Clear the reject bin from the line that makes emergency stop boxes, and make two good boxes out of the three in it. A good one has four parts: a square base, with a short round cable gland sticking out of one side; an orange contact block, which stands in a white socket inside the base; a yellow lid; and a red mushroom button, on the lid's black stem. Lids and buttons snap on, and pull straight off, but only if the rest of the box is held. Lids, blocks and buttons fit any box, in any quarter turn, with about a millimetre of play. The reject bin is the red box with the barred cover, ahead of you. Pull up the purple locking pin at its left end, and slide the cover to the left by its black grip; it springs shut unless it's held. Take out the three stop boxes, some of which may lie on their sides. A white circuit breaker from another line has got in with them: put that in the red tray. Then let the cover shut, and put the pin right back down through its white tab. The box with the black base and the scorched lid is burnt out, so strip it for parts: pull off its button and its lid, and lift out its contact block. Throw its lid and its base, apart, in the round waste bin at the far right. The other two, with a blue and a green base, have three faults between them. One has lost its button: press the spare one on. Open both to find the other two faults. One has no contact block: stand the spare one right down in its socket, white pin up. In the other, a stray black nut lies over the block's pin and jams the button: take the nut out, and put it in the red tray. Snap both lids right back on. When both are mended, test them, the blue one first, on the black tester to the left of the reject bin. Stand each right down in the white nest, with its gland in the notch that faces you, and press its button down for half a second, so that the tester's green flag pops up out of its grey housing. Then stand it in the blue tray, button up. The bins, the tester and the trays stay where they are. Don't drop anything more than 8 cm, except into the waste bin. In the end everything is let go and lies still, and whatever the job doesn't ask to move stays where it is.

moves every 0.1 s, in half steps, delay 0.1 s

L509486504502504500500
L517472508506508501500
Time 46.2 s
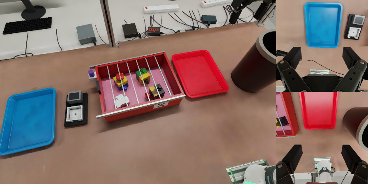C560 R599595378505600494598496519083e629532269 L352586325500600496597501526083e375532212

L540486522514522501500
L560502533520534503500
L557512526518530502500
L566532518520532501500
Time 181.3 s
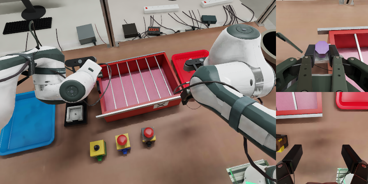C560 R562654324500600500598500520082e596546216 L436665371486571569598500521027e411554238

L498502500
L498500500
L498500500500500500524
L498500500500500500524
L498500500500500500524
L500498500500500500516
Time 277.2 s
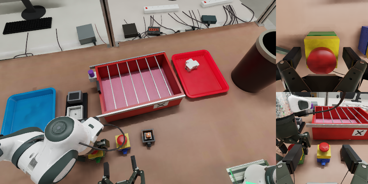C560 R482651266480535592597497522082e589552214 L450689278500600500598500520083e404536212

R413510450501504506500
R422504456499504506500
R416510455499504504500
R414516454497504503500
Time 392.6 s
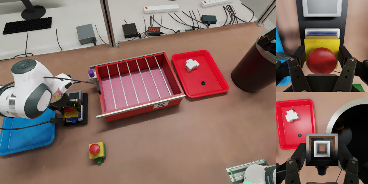C560 R643619379495594534599501512063e707573254 L414684324501600500599499515063e400543230

R569454556522504503490 L500508498
R572454559522504501490 L500508498
R560456550520504501490 L500508498
R560464550520502503490 L500508498
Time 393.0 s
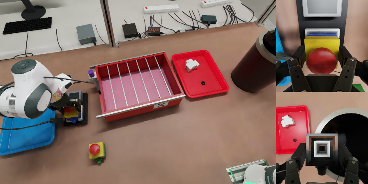C560 R652618385494592539599501513063e709576253 L414684324501600500599499515063e400543230

R555470546520502503490 L500508498
R555474544520504503490 L500508498
R550474541518504502490 L500508498
R539468532516504502490 L500508498
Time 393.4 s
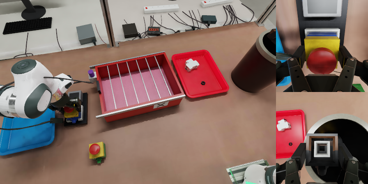C560 R658620389494590542599501513063e710579252 L414684324501600500599499515063e400543230

R532468528516504500490 L500508498
R527470525516504500490 L500508498
R525472523515504499490 L500508498
R524474520515502499490 L500508498
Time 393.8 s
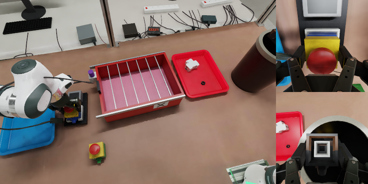C560 R661622391493590544599501512063e711581252 L414684324501600501599499515063e400543230

R524474518515502499490 L500508498
R524474518515502499490 L500508498
R523472516514504501490 L500508498
R519468513514504501490 L500508498
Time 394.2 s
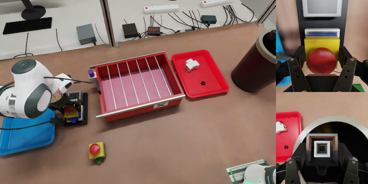C560 R663624393493589545599501513063e711582252 L414684324501600501599499515063e400543230

R518462513514504501490e497490479 L500508498
R516460512513504499490e497486479 L500508498
R516458510513504499490 L500508498
R517460508513504499490 L500508498
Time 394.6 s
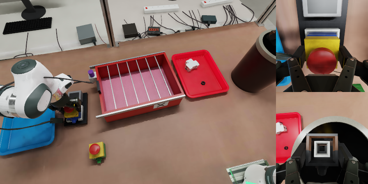C560 R663625393492589545599502513063e712583252 L414684324501600501599499515063e400543230

R517464506511504497490 L500508498
R512474501507502496490 L500508498
R505486497 L500508498
R499496498 L500508498
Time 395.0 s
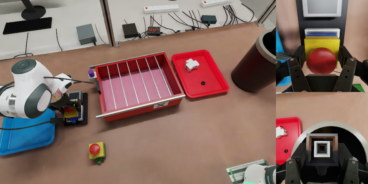C560 R665620394493586550599502512063e712582250 L414684324501600501599499515063e400543230

L500508498
L500508498
R501502502 L500508498
R503502503 L500508498
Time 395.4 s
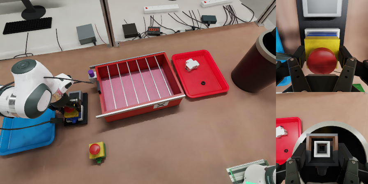C560 R664620394493586550599501512063e711582249 L414684324501600501599499515063e400543230

R503502503 L500508498
R503502503 L500508498
R503502503 L500508498
R503502503 L500508498
R503502503 L500508498
R503500503 L500508498
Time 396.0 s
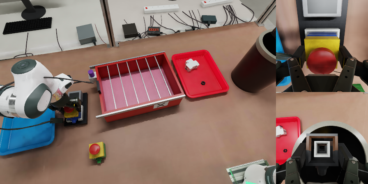C560 R665620394494586550599500512063e711581249 L414684324501600501599499515063e400543230

R503500503 L500508498
R503498503 L500508498
R503498503 L500508498
L500508498
L500508498
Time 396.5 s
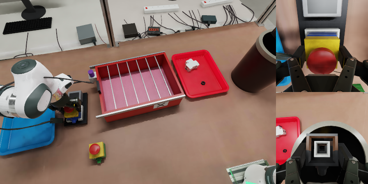C560 R665620394494586550599500512063e711581249 L414684324501600501599499515063e400543230

L500508498
L500508498
L500508498
R496500499500500502520 L500504498
R496500499500500502520 L500500498
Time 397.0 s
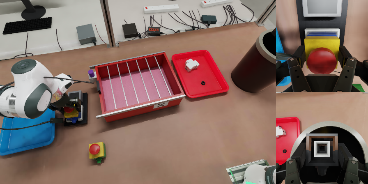C560 R665620394494586550599500512063e711581249 L414684324501600501599499515063e400543230

R496500499500500502520 L500500498500500502520
R496500499500500502513 L500500498500500502520
R497502497 L500500498500500502520
R497502497 L500500498500500502514
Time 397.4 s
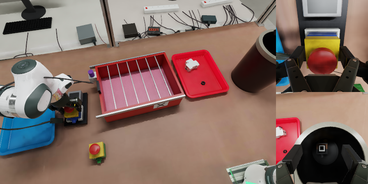C560 R665620394494586551599500511082e711581249 L414684324501600500599499515075e400543230

R497502497
R497502497 L502494500
R497502497 L502492500
R497502497 L502492500
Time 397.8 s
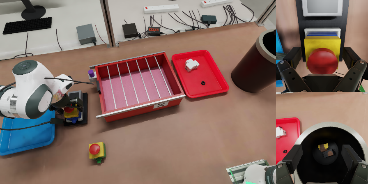C560 R665620394494586551599500511082e711581249 L414685324501600500599499515083e400544231

R497502497 L502494500
R497502497 L500494498
R497502497 L499496498
R497502497 L497496497
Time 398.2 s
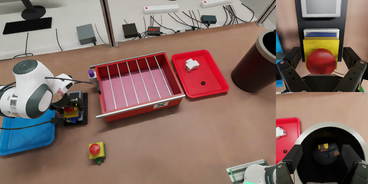C560 R665620394494586551599500511082e711581249 L414685324501600501599499515083e400544231

R497488497 L497496497
R499472498 L497496497
R499458498 L495482497
R502446499 L497470497
